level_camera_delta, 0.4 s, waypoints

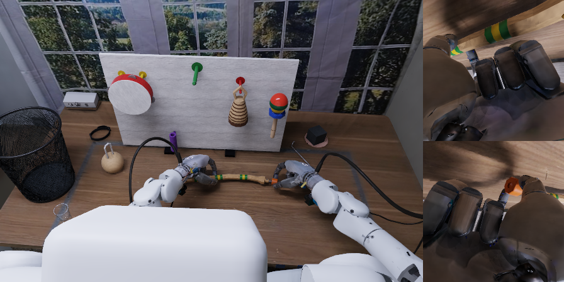R 226 926 715, -47 87 13, -27 -1 -96, 21, tips -43 -154 225, -41 -184 226, -17 -149 123, 4 -150 118, 19 -160 112. L 16 931 736, 43 90 6, -13 0 99, 14, tips -65 148 221, -66 173 222, -34 144 125, -13 145 122, 3 152 114. Camera 954, 0 71 71, 100 0 0

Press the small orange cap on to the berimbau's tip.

R495500501500500500479t500501500i500500500 L500500500500501500486t500500500i500500500l500500500
